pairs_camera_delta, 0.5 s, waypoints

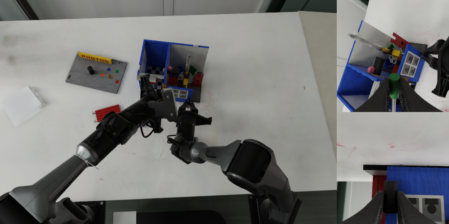R 72 -24 976, 12 -63 77, -99 -15 4, 16. L -9 -47 789, 48 -38 79, 21 92 32, 10. Camera 957, 1 -35 -94

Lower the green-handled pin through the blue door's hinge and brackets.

R: position x=+0 y=+0 z=+0 grip=-16 | L: position x=+15 y=-35 z=+4 rotation rx=-3.1 ry=+18.1 rz=-23.1 grip=-10
